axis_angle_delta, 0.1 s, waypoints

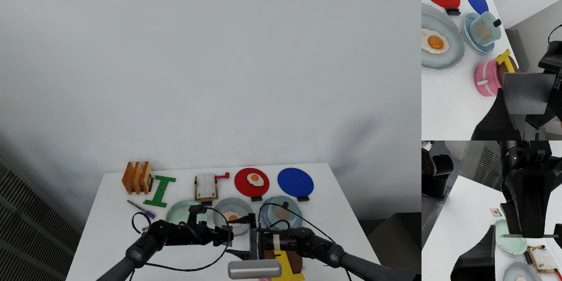R 182 0 237, 23 93 -28, 89 -9 45, 77. L 194 19 225, 14 -87 -48, -42 -49 76, 59. Camera -101 59 959, 70 -2 -71, -5 -100 -2

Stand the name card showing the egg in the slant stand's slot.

right position: 0.2 0.1 0.0; rotation: 0.68 0.73 0.08 0.9; gripper: 2.0
left position: 0.0 0.1 0.0; gripper: 1.8
